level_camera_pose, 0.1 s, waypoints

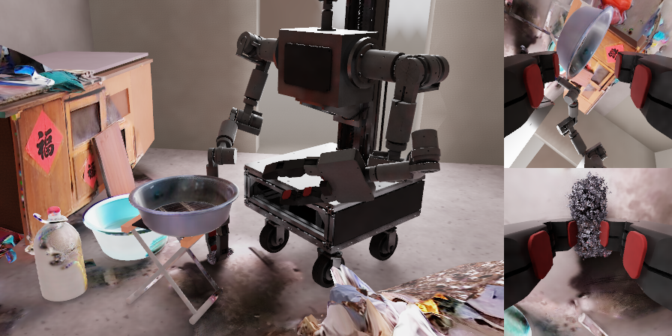R -149 1051 1793, 3 100 -2, 51 -3 -86, 41. L 77 554 1363, -85 29 45, -44 -85 -30, 106. Base. Camera 1071, 0 34 94, 100 0 0
R463763698503600498551497414041 L519638591415529545456415470106 B500500500

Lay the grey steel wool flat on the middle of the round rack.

R463763698503600498551497414029 L519638591415529545455416470106 B500500501
